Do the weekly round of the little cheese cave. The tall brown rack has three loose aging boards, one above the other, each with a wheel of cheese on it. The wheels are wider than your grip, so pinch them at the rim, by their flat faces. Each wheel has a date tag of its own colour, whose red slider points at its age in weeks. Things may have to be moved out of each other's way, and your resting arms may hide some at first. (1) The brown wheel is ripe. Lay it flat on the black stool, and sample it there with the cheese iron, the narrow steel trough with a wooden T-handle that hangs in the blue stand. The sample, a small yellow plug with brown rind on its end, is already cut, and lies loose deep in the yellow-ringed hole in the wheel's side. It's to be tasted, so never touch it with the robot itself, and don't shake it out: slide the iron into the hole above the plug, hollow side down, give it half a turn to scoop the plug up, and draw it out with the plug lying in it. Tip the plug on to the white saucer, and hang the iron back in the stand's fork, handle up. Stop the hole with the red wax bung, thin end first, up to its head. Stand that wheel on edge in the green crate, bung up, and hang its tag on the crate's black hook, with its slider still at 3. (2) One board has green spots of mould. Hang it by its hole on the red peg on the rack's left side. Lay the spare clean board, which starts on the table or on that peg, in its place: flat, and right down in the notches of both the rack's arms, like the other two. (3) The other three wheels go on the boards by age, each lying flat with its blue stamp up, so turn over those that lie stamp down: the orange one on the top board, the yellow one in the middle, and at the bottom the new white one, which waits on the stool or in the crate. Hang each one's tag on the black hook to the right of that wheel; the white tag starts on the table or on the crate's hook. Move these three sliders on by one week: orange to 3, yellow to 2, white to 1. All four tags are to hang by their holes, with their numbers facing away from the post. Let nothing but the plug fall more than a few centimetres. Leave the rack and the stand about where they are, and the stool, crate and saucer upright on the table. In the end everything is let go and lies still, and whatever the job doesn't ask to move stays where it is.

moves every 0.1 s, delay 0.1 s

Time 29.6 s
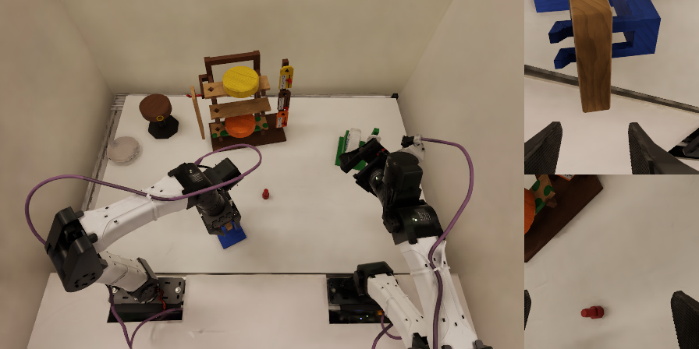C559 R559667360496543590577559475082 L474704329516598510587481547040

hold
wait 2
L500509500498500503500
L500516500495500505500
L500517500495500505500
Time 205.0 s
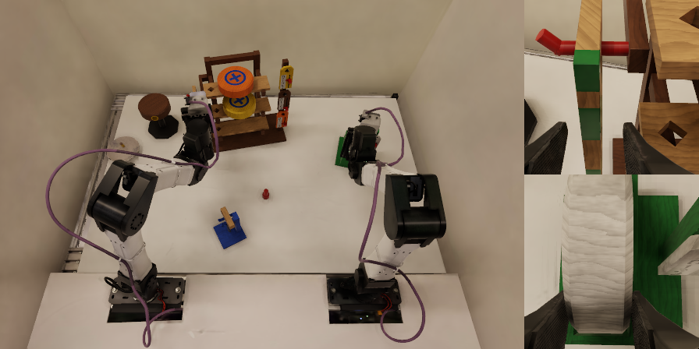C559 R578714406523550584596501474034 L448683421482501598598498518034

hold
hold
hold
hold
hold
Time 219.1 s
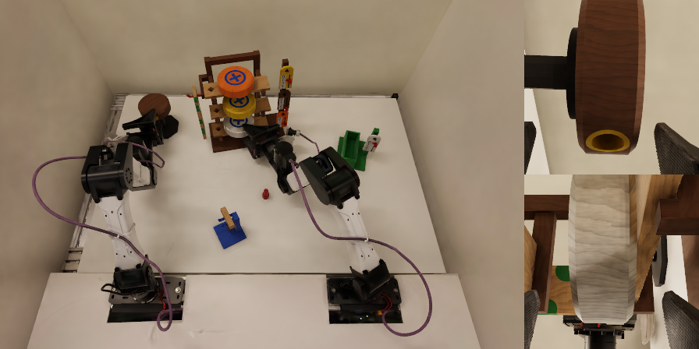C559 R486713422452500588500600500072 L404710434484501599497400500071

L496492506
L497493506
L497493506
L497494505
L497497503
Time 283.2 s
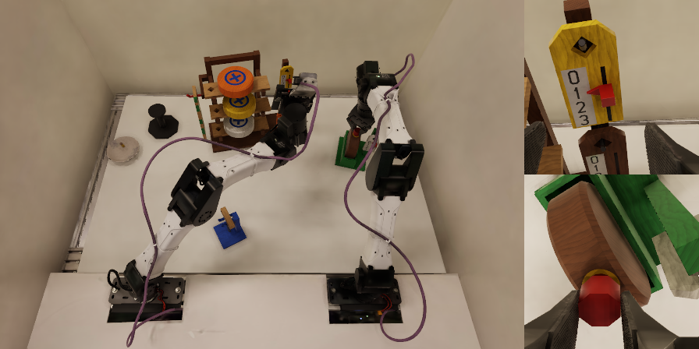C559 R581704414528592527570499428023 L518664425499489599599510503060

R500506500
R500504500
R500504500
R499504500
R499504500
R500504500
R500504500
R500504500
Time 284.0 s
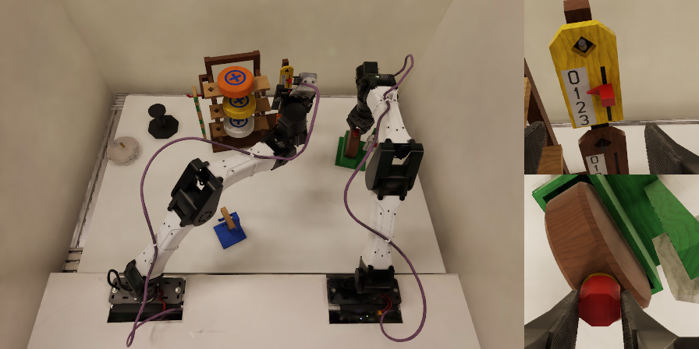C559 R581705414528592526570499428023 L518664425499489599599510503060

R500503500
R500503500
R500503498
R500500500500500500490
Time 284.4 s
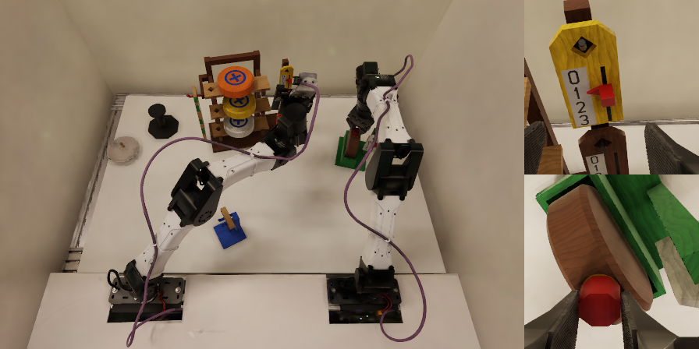C559 R581705415528592527570500428023 L518664425499489599599510503060

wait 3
R500500500500500500523
R500500500500500500523
R500500500500500500521
R500498501
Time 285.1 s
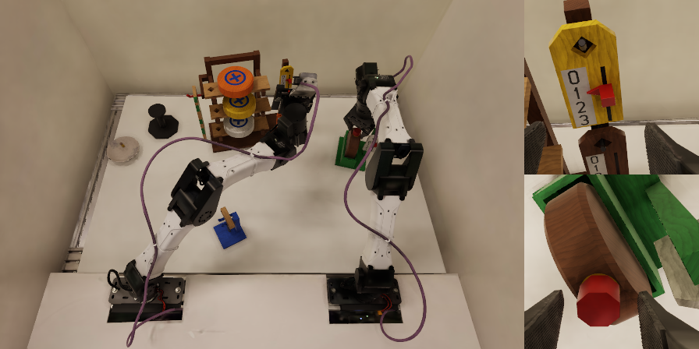C559 R581706415528592526570499428044 L518664425499489599599510503060

R500497502
R500497502
R500497502
R499494501
R498491500502500500500
R498491500
R499491500
R499491500
R499491500
R499491500
R499491500
R500491500
R500491500
R500492500
R500492500
R500492500
R500492500
R500493500
R500494499
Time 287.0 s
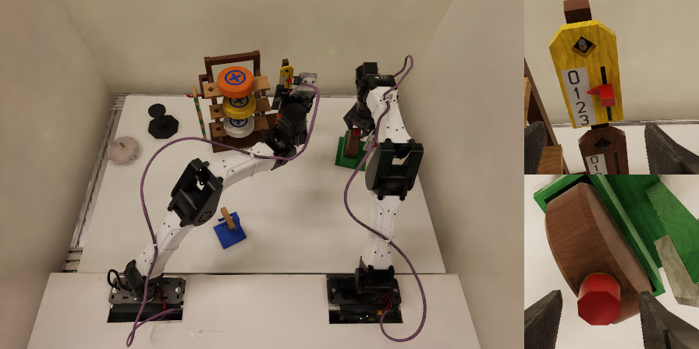C559 R581705415528592527569500428044 L518664425499489599599510503060

R500497499
hold
R500502499
R500503500
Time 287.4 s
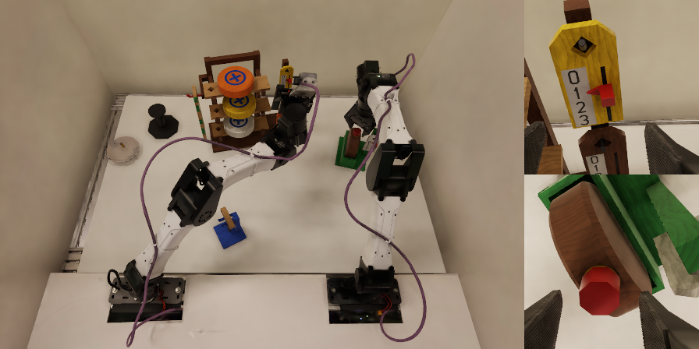C559 R581703415528592528569500428044 L518664425499489599599510503060

R500503500
R500503500
R500503500
R500503500
R500503500
R500503500
R500503500
R500502500 L498497506501499498500
R500502500 L497495512502498497500
R500502500 L496492517504497495500
R500502500 L496492522505496495500
R500502500 L496504521503497497500
R500502500 L498515520501497499500
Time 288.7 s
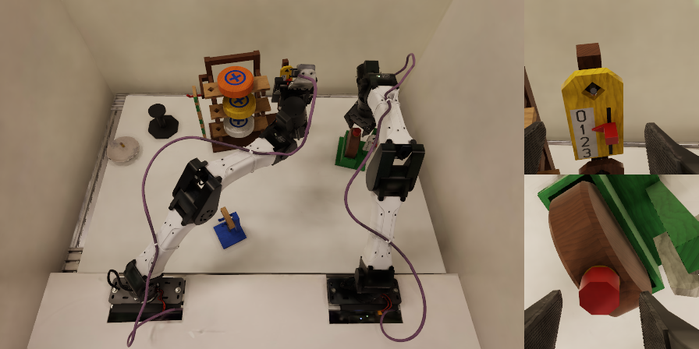C559 R581703415528592528569500428044 L518656428496484599600503504060

R500502500 L499518517500497500500
R500502500 L500512516501498498500
R500502500 L499511514
R500502500 L497511514501498499500
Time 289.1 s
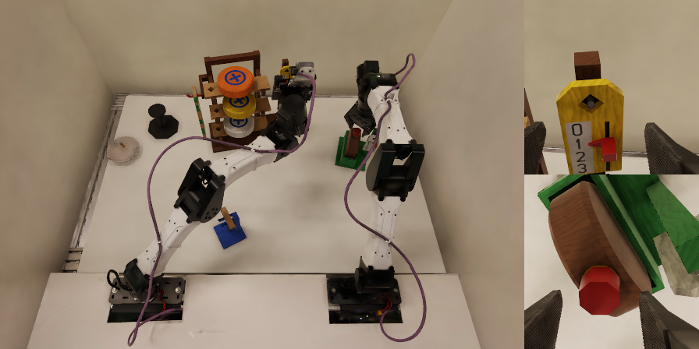C559 R581703415528592528569500428044 L518657431495482598600501506060

R500502500 L497512516501497499500
R500502500 L498513516501497499500
L499515514
R500502500 L498517510
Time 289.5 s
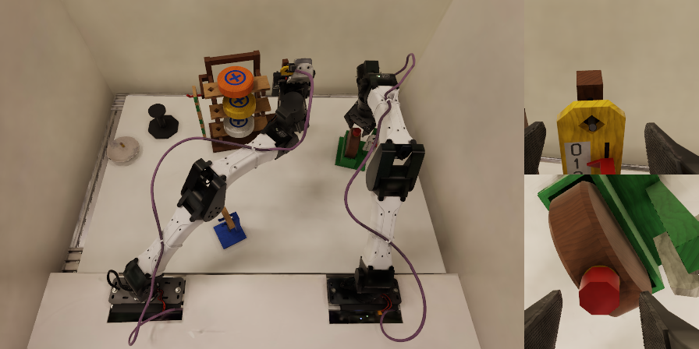C559 R581703415528592528569500428044 L517656433493479598600497507060

L498516508
L498515507
L498515507
L498515507
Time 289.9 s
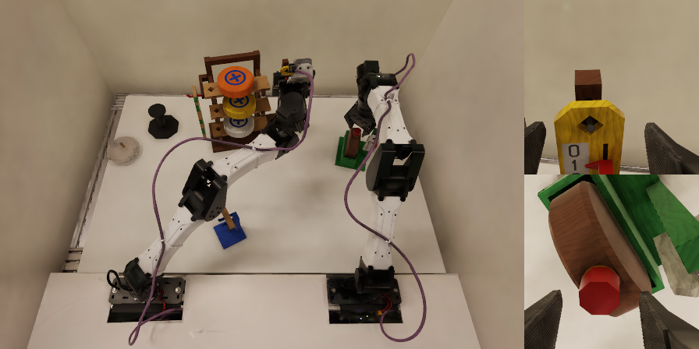C559 R581703415528592528569500428044 L517656434492479598600497507060

L498514507
L498512505
L499507503
hold
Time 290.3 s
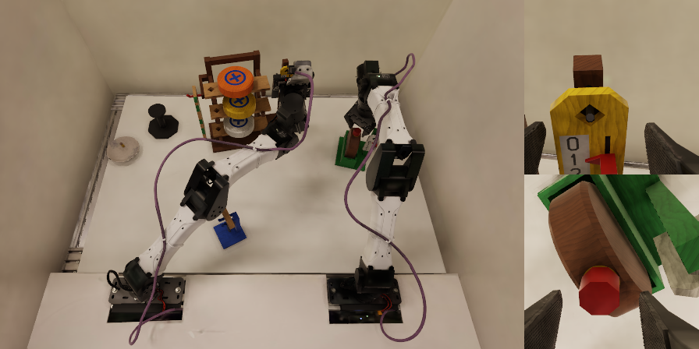C559 R581703415528592528569500428044 L517660436491481598600499509060

L500497499
L501497499
L501498499
L500498499
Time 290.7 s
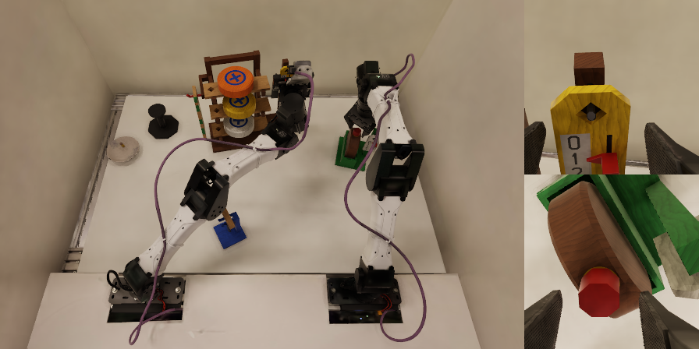C559 R581704415528592527569500428044 L517661436491481598600499509060

hold
hold
L501500499501501500495
L501499499501501500495
L501500499500501500495
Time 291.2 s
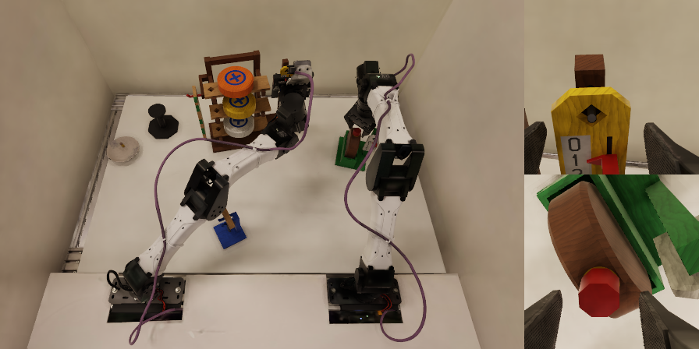C559 R581704415528592527569500428044 L517660436491481598600499509057

L501500499500501500495
L501500499500501500495
L501497499501501499495
L500494499501501499495
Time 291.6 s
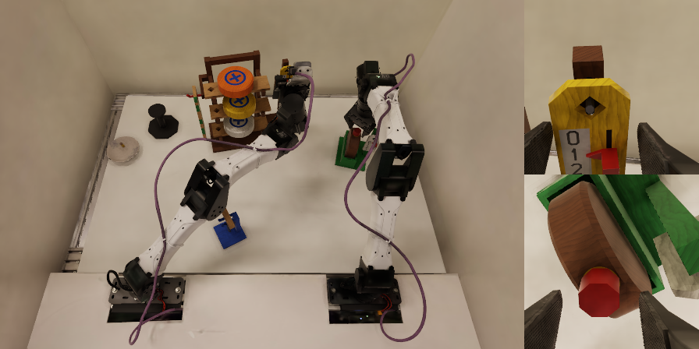C559 R581704415528592527569500428044 L517662436491482598600500509050

L500492499502501499495
L500493499501501499495
L500493499501500499495
L500493499501500499495
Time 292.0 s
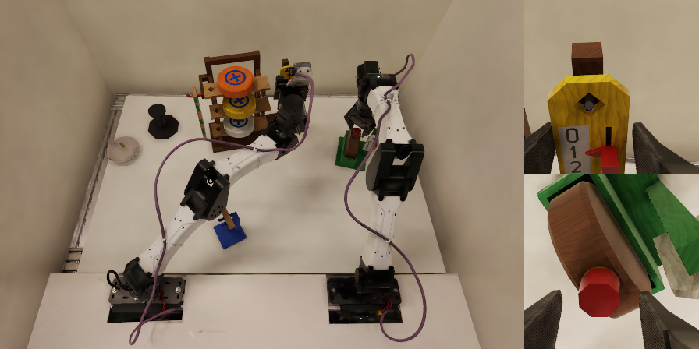C559 R581704415528592527569500428044 L517662436491481598600500509044

L500493499501500499495
L500493499501500499495
L500493499501500499495
L500493499501500499495
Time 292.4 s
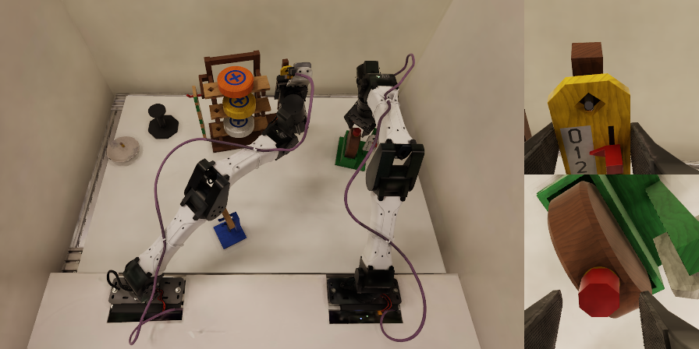C559 R581704415528592527569500428044 L517662436491481598600500509041

L500492497501501499508
L500491495
L501491493500501500500
L501491492
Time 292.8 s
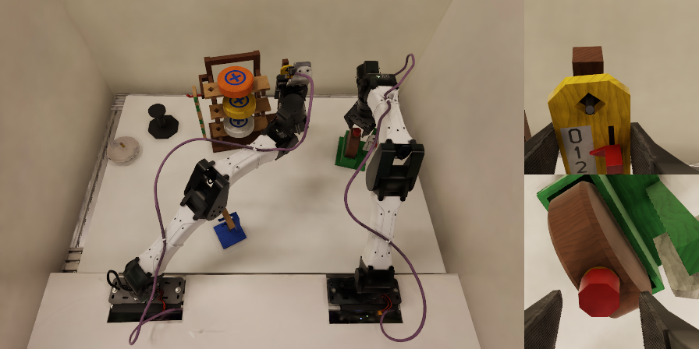C559 R581704415528592527569500428044 L517661436491481598600499509041

L502496493
L501498495
L501499496
L501499496
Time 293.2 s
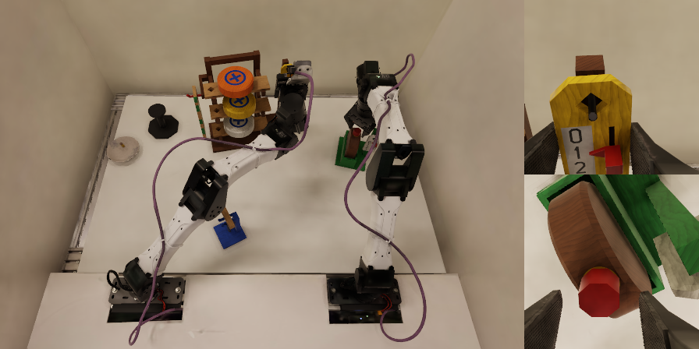C559 R581704415528592527569500428044 L517660435492481598600499508040

L501499496
L501499496
L500499497
L500499498
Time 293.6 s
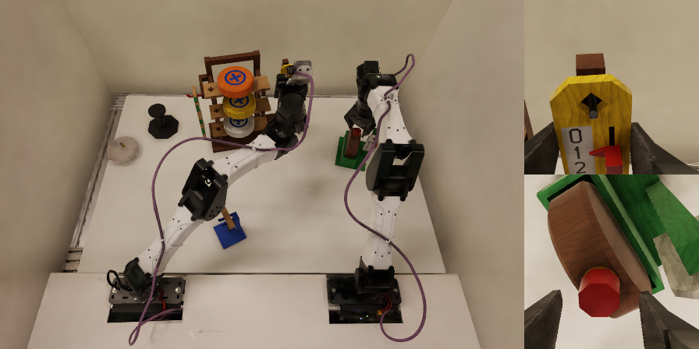C559 R581704415528592527569500428044 L517660435492481598600500508040

hold
hold
hold
R498494498501499500500 L500497497500500500500
R496487496503499500500 L500495494499501501500
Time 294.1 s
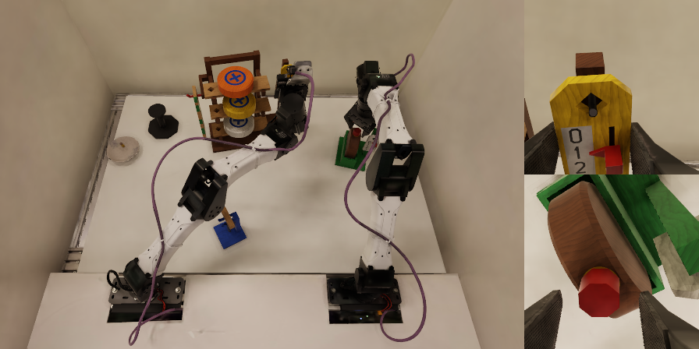C559 R581704415528592527569500428044 L517660434492482598600500508040

R493479493505498500500 L501494492
R491471491507497500500 L501492491
R484466493513492499516 L502490489500501500500
R479464498519488497516 L501489488500502500500
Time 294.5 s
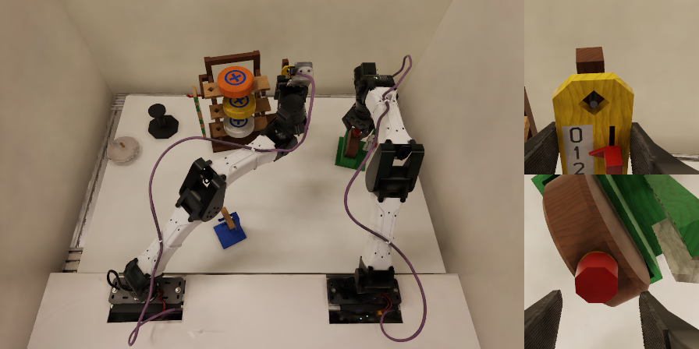C559 R579702412528592528571500430048 L517660432494483598600502507040

R474471502522484496512 L502489484499502501500
R472475509525482495500 L503493481498503502500
R471481515526481495500 L495495479497502503500
R471485518527481495500 L487499477497500503500
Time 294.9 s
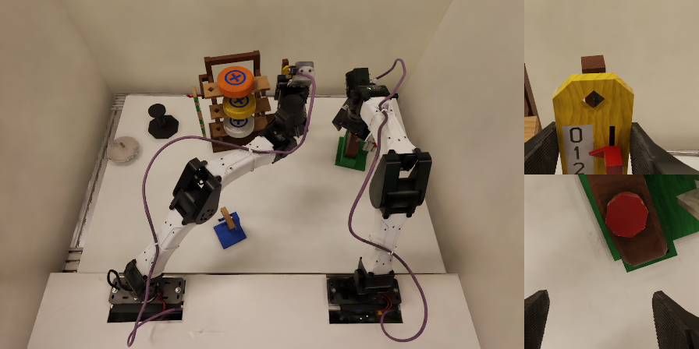C559 R571699408526587542580505441060 L517655427496483599600503504040

R472485520526483496500 L476496478497498502500
R474483520525485496500 L468491480499496501500
R476481521524486497500 L464489482500495500500
R476482519523487497500 L460489484500494500500
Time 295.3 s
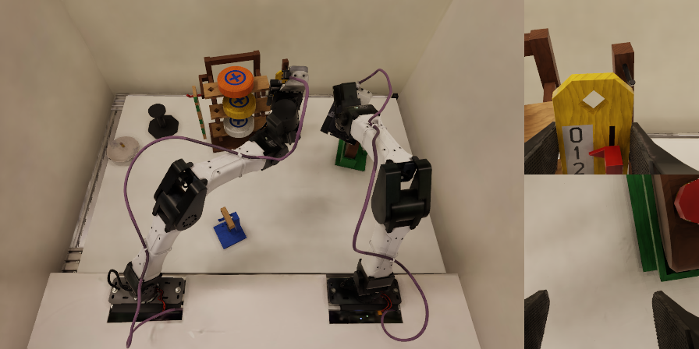C559 R562701410521578559590509457060 L511651418498485599600505503040

R476484517522487497500 L458492486499493500500
R474484515522487498500 L456494487498492501500
R481482514519491499500 L466500494498493502500
R479481514520490499500 L466501494498493502500
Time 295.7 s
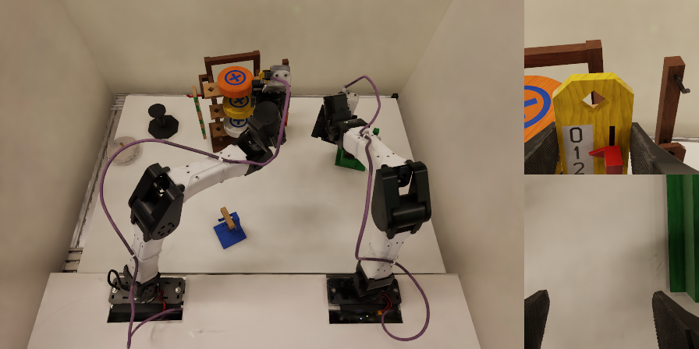C559 R554704411516570570595510469060 L499644412494484599600503507040

R477481515521489499500 L466503493498494503500
R474484513521488498500 L463506492496493504500
R466487513523485498500 L464502492497493503500
R461487515525484498500 L467498494498493502500
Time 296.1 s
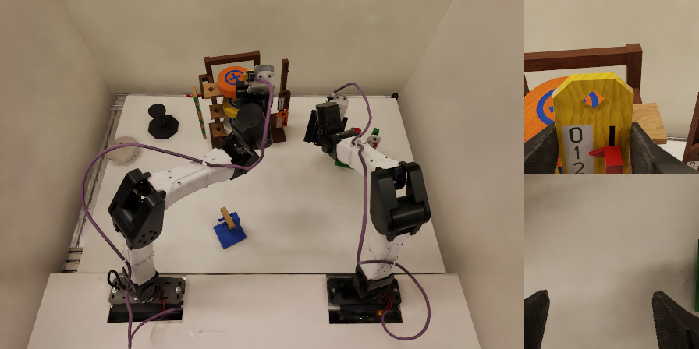C559 R547706413510562578598509480060 L489641407490484598599503511040

R458488515527482498500 L478506499497495503500
R455490516528481498500 L488514504496496504500
R454494516528480497500 L496520508495497505500
R455497515526480497500 L499523510495497505500
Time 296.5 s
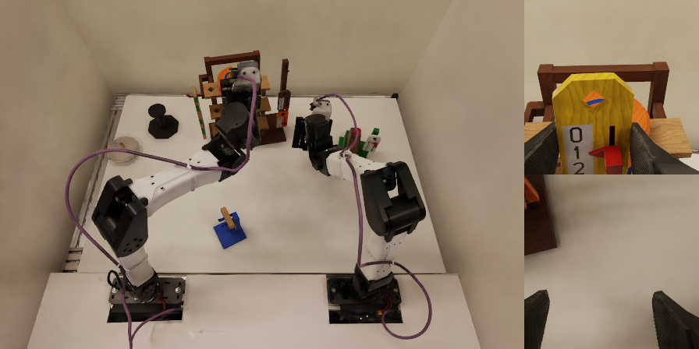C559 R536708414499547588600507497060 L482635404487482597599500513040

R464492512521483499500 L499522510495497505500
R470485515520486501500 L499522510495497505500
R475482517518489502500 L500521509495498505500
R476485516516490502500 L502521508495498504500
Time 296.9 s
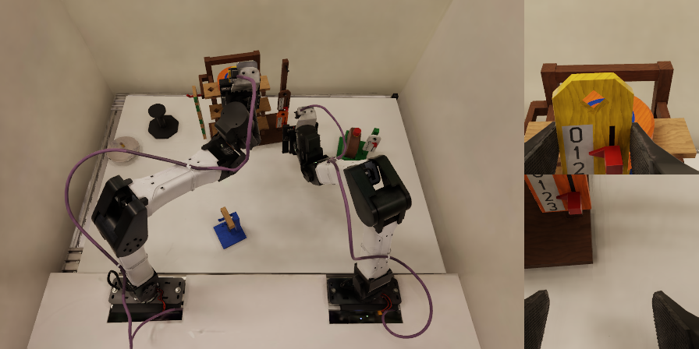C559 R527712417489534593599501511060 L481636405486482597599501515040

R477489513513490501500 L504519506496499504500
R480485514512492502500 L503513504497500503500
R484478516511494503500 L501505501
R486476518511495504500
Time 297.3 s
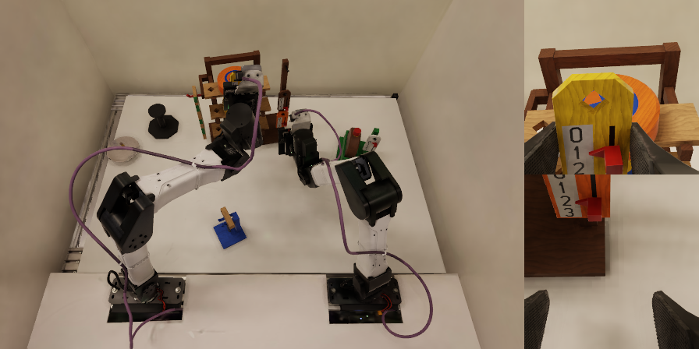C559 R524715419486530594599499516060 L482642407485486598599505516040

R487477518510495504500 L500496499
R488480517509495504500 L500496499
R489483515508496503500 L500496499
R491483512507496503500 L500496499
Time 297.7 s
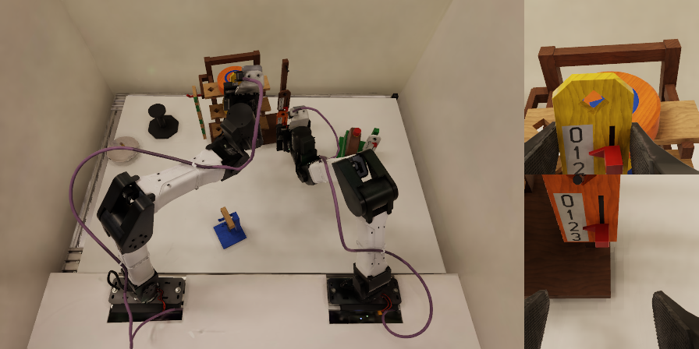C559 R522714423485527595599499516060 L482642407485486598599506516040

R493481509507496503500 L500496499
R494481508507496503500 L500496499
R494481507507496503500 L500496499
R494481507507496503500 L500496499
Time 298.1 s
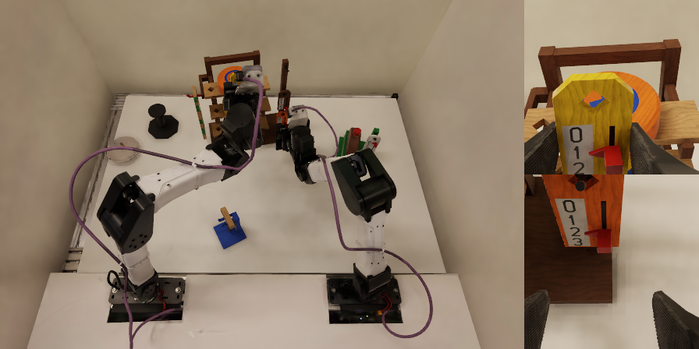C559 R521714424484527595599499517060 L482642407485486598599506516040

R495483507506497503500 L500496499
R496487505505498502500 L500496499
R498492503503499501500 L500496499
R499497501 L500496499
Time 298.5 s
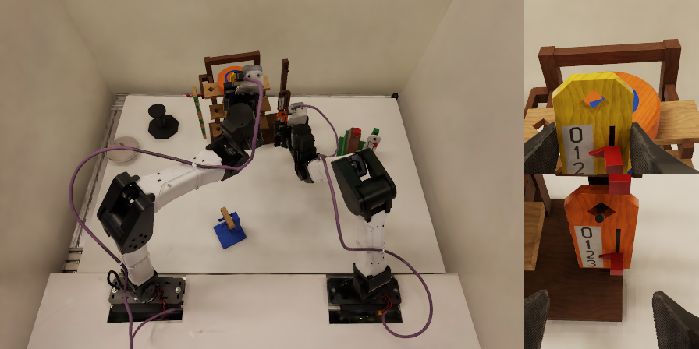C559 R519710425480521596598500520060 L482642407485486598599506516040

L500497499
L500497499
R501502500 L500497500
R501502500 L500497500
L500497500
R501502500 L500497500
R501502500 L500497500
R501502499 L499497499
R501502499 L499497499
R501502499 L499498500
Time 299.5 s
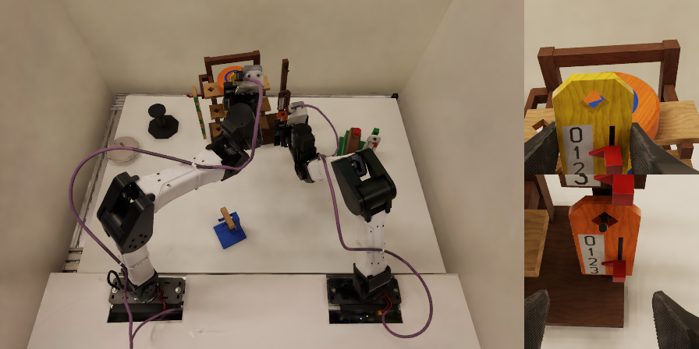C559 R519709426480520596598500521060 L482641407486486598599506515040

R502502499
R501502499
R501502499
R501502499
R502502500
R502502500
R501502499
hold
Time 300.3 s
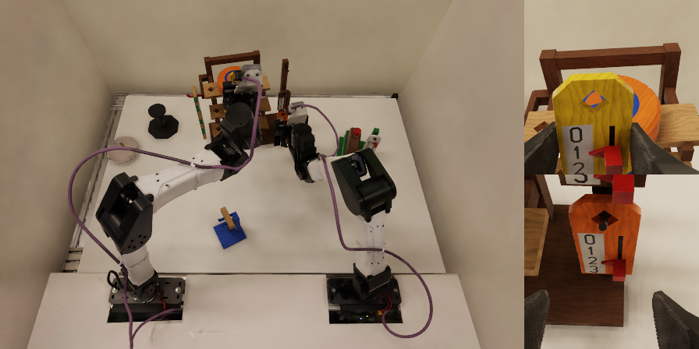C559 R519709425480521596598500521060 L482641407485485598599505515040

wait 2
R499502509501501501500
R497502516
R496502517
R497501517
R498501515502501501500
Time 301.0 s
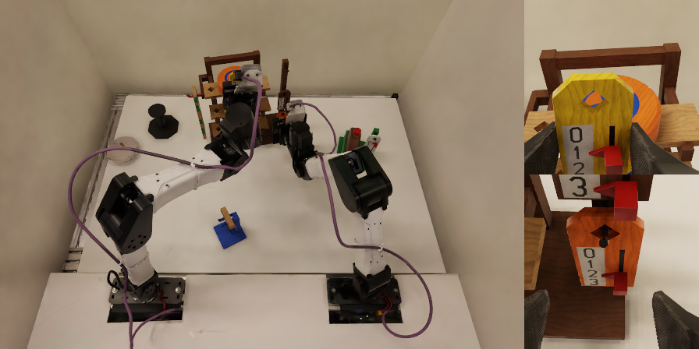C559 R518710429481520596598500520060 L482641407485485598599505515040

R497500515
R498501513
R499500512
R499498512502501502500
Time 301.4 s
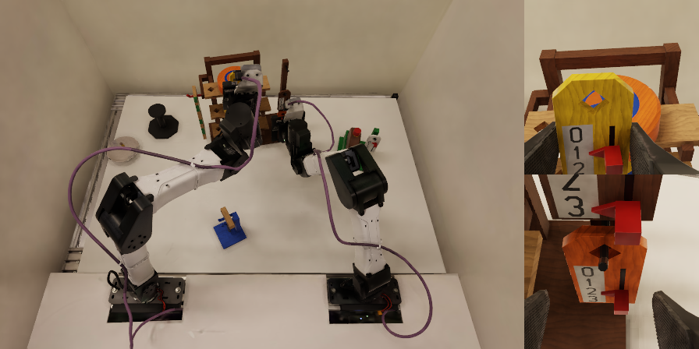C559 R517711432481519596598500519060 L482641407485485598599505515040

R499498513
R498501512
R499501509
R500500506
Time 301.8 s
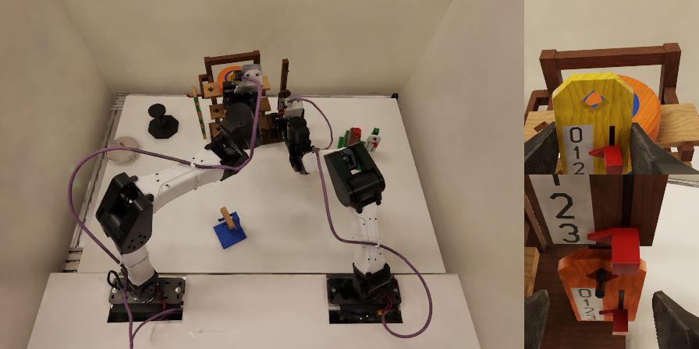C559 R517711435481518597598500519060 L482641407485485598599505515040

R501499503
R500499503
R500499502
hold
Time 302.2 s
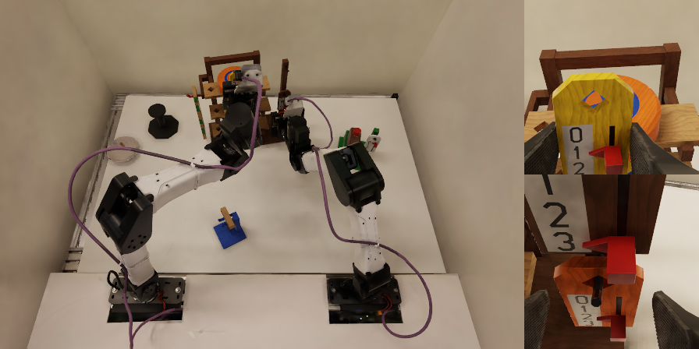C559 R517711436482518597598501518060 L482641407485485598599505515040

hold
hold
R499501500501500501495
R499500500501500501495
R499500500501500501495
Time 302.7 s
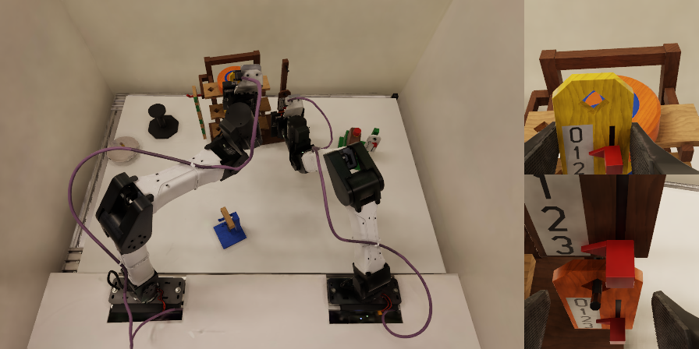C559 R517711436482518597598501518058 L482641407485485598599505515040

R499497500501500501495
R499496500501500501495
R499496500501500501495
R499496500501500500495
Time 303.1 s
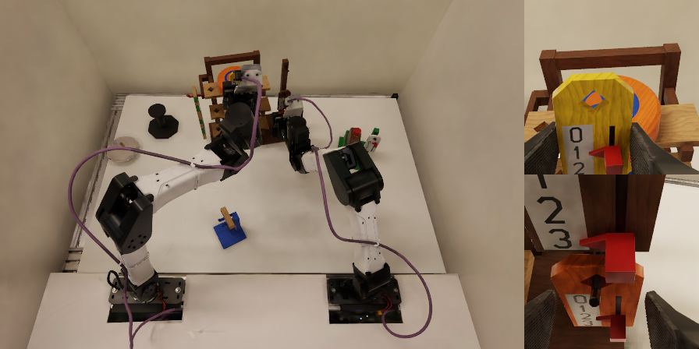C559 R517712436482518597598501518051 L482641407485485598599505515040

R500496500501500500495
R500496500501500500495
R500497500501500500495
R500497500501500500495
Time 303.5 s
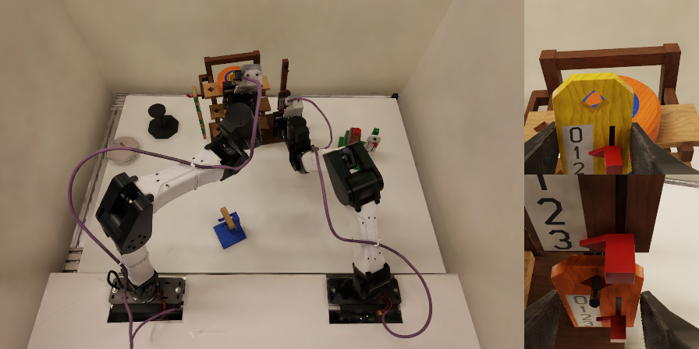C559 R517712436482518597598501518045 L482641407485485598599505515040

R500498500501500500495
R500498500501500500495
R500499500500500500495
R500499500500500500495
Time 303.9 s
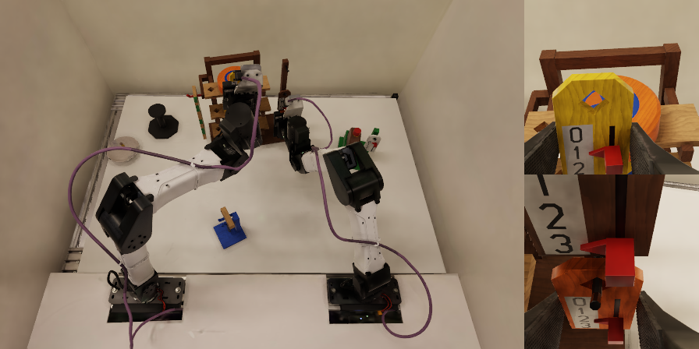C559 R517711437482517597598501518040 L482641407485485598599505515040

R500499500500500500495
R500498498500500500508
R501497496
R501496494
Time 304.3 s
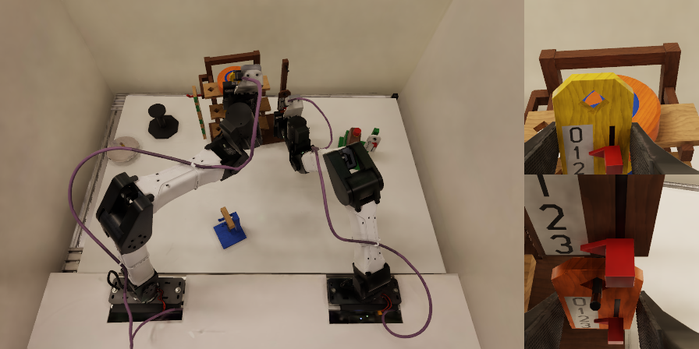C559 R517711437482517597598501518040 L482641407485485598599505515040

R502494492
R503495493
R504494494
R504494495
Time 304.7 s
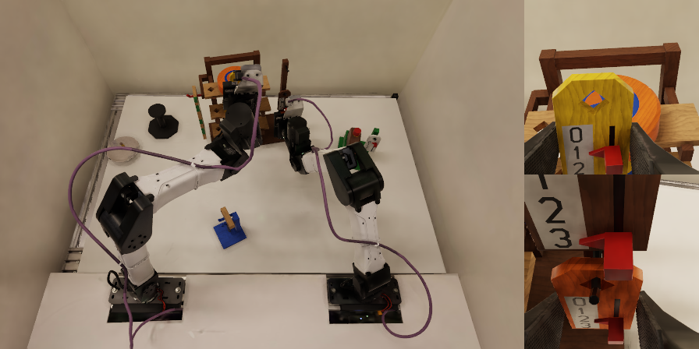C559 R517712436482517597598501518040 L482641407485485598599505515040

R503494495
R503494495
R503494496
R502495497
R501496498
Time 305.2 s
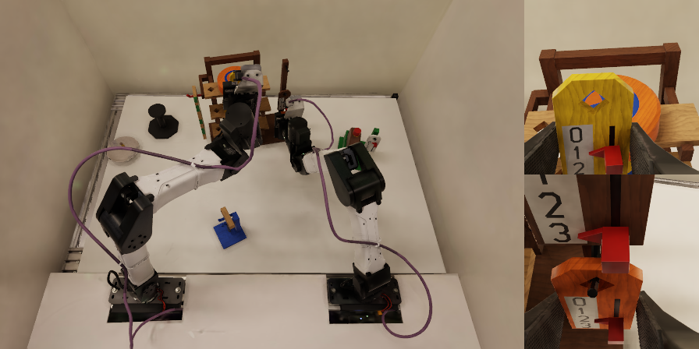C559 R518711435482517597598501518040 L482641407485485598599505515040

hold
R501502499
hold
hold
